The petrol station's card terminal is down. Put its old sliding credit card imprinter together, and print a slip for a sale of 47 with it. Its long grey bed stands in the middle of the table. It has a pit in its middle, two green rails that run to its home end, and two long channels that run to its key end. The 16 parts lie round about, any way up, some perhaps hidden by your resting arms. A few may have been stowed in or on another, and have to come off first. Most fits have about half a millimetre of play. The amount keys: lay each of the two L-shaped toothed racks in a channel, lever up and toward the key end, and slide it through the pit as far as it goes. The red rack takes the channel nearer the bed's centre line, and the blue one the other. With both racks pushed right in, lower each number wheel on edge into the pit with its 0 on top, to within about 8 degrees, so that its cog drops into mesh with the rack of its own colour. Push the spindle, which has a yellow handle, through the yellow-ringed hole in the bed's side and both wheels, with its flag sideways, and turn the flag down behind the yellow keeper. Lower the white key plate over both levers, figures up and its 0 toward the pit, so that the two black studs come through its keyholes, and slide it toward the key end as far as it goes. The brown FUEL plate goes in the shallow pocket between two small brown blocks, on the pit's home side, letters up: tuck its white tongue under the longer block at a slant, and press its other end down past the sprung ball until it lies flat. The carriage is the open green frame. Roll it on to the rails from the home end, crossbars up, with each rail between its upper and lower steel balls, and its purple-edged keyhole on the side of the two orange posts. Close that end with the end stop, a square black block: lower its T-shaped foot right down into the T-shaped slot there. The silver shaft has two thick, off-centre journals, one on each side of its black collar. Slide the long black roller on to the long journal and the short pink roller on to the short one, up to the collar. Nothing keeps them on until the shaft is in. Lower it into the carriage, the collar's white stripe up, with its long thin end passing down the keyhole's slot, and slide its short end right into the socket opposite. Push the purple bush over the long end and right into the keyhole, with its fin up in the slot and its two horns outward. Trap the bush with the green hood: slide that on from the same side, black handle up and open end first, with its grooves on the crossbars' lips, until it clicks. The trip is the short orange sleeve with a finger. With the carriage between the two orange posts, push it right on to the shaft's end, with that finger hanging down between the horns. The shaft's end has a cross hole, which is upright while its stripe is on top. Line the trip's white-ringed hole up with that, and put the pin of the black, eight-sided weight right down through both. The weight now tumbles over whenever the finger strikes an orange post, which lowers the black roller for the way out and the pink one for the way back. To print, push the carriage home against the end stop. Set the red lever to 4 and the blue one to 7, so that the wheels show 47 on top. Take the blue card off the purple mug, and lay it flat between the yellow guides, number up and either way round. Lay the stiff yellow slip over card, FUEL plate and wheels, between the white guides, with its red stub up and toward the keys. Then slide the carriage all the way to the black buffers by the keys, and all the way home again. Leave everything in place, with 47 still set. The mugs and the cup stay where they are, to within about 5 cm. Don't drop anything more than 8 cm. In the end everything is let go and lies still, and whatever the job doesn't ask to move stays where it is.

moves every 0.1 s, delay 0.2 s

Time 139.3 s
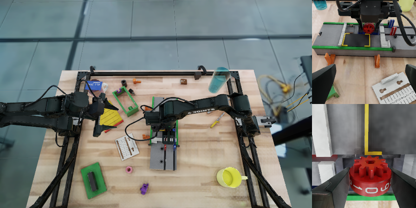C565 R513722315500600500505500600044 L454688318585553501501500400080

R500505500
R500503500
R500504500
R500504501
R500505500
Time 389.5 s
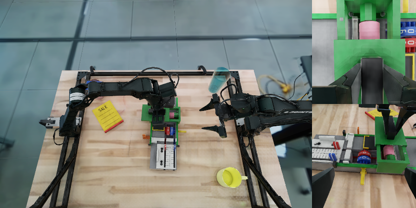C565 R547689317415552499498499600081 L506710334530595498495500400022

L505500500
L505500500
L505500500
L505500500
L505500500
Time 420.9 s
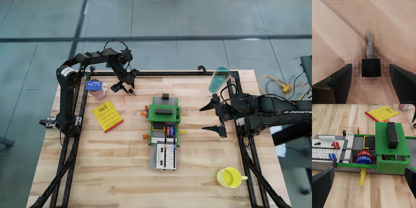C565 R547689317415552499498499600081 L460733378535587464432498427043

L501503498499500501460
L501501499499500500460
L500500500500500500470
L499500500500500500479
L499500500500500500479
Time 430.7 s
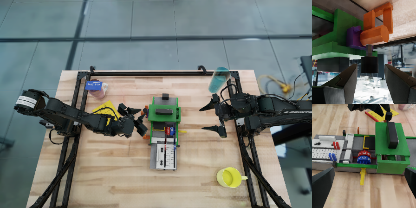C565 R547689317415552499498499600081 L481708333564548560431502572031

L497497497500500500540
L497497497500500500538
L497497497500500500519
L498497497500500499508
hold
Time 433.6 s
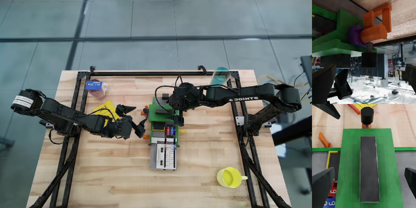C565 R510704334429570504506500600081 L479706332564547560431503572080

R495505501500500500462
R495503501500500500481
R496503500500500500493
R497503500
R497503500
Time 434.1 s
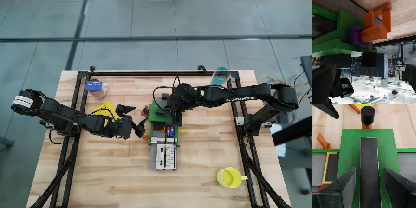C565 R508706334429570503505500600031 L479706332564547560431503572080

R497503501
R497503501
R497503500
R497503500
R497502500
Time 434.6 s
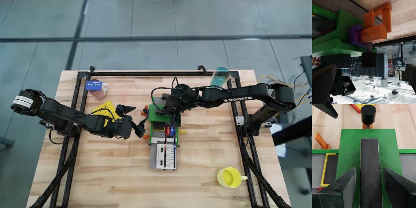C565 R506708334429570503505500600031 L479706332564547560431503572080

R497502501
R497503500
R496503501
R497501500
R499500501501500500493
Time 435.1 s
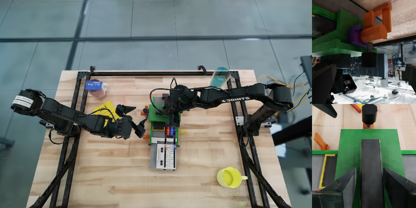C565 R505709334429571503505500600031 L479706332564547560431503572080

R500500500501500500493
R500500501500500500495
R500501501
hold
hold
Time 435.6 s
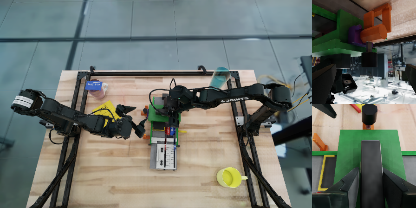C565 R505709335429571504505500600024 L479706332564547560431503572080

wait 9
R500500506
R500500511
R500499513
R501500512
R501500511
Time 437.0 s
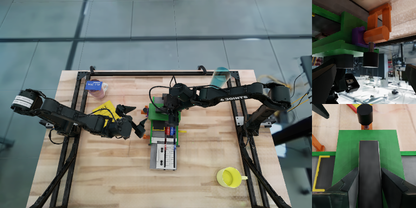C565 R505709338429570504505500600024 L479706332564547560431503572080

R501501509
R500500507
R500500507
R500500507
R500501507
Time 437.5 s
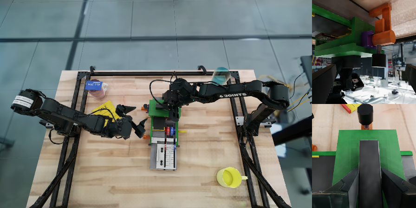C565 R505709342429570503505500600024 L479706332564547560431503572080

R500500506
R500500505
R500500505
R500501504
R500501504
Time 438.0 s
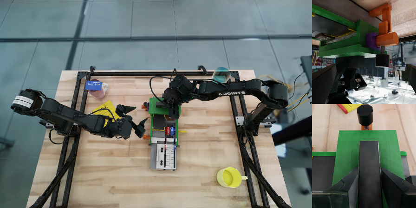C565 R505709345429570503505500600024 L479706332564547560431503572080

R500500504
R501500504
R501500504
R500500505
R499499505
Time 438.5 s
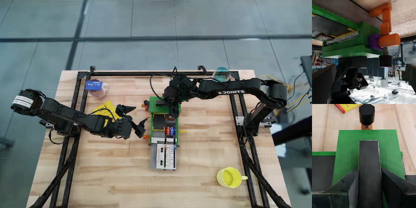C565 R505709347429570503505500600024 L479706332564547560431503572080

R500501504
R500500504
R500500503
R500500502
hold
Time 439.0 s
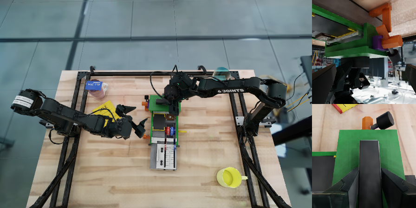C565 R505709349429570503505500600024 L479706332564547560431503572080

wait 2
R500500502
R501500504
R500500504
R500500504
R500500505501500500500
R500499503
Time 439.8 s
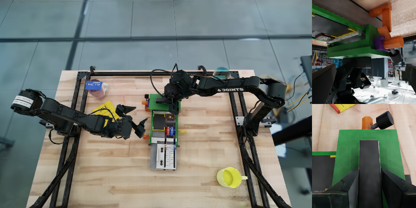C565 R506709351429570503505501600024 L479706332564547560431503572080

R500499502
hold
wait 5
R500500501500500500508
R500500501500500500508
R499500500500500500505
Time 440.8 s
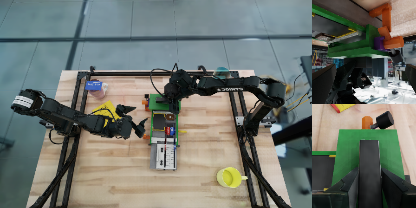C565 R506709351429570503505500600027 L479706332564547560431503572080

hold
hold
hold
R508493499
R516485499
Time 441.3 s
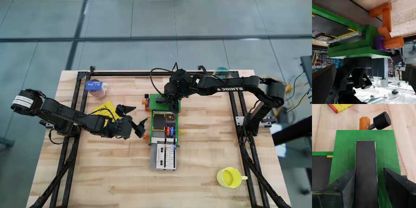C565 R506709352429570504505500600031 L479706332564547560431503572080

R516485499500500500540
R512490499500500500540
R506496499500500499537
R502499500500500500518
R500500501500500500507
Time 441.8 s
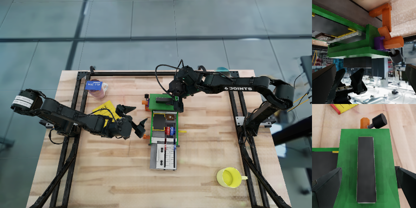C565 R511704351429570504505500600074 L479706332564547560431503572080

hold
hold
hold
hold
L494488499
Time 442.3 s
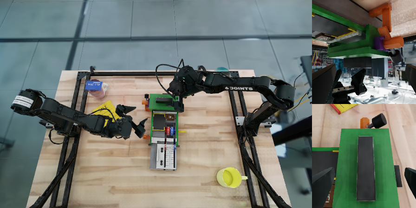C565 R511703351429570504505500600081 L479706332564547560431503572080

L487476498
L478461497500500501494
L473452496500500500494
L481467497500500500495
L492486499
L499498500
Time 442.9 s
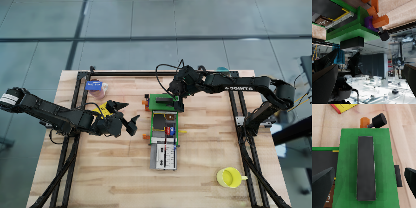C565 R511704351429570504505500600081 L470689330564547560431502572075

hold
hold
hold
L499501503499499500500
L499502509496496501500
L497505518492491501500
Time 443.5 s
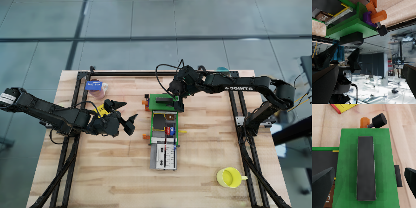C565 R511704351429570504505500600081 L470689330564547560431503572074

L494508528489486501500
L489511536485482500500
L484512541482478500500
L479515544479474499500
L472515545477469498500
